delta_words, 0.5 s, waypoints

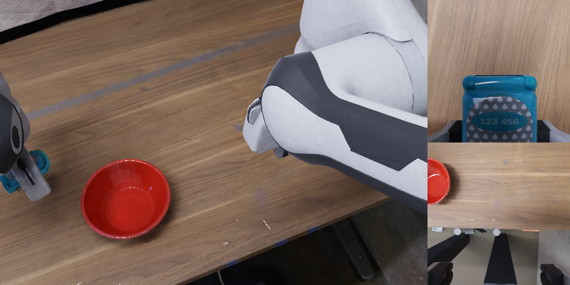R 135 581 385, 0 100 -4, 92 2 40, 78. L -336 778 452, 2 100 0, -59 2 81, 52. Camera 883, 0 84 55, 100 0 0

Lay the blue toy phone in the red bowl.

R open 1 L right 69 down 3 near 20 tipaway 1 cw 41 tipleft 1 close 5
